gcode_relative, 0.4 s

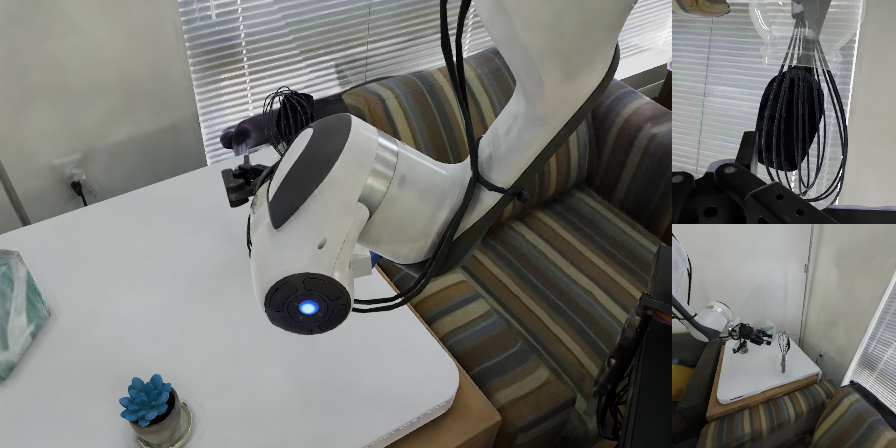R 693 -37 216, 54 -79 -28, 80 59 -10, 88. Camera 352 489 683, 33 -65 -69, -89 -45 0

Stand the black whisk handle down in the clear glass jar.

G91 G1 X-8.3 Y12.1 Z7.0
